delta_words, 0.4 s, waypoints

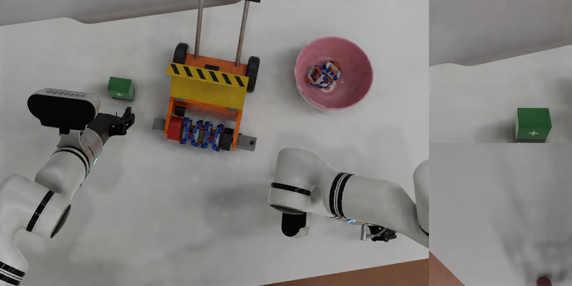R 332 949 101, 69 72 -8, 12 -1 99, 25. L -191 892 293, 10 76 64, 99 0 -15, 58. Camera 975, 0 97 25, 100 0 0

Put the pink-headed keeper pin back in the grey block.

R left 2 down 9 tipaway 0 close 25 L right 0 open 1
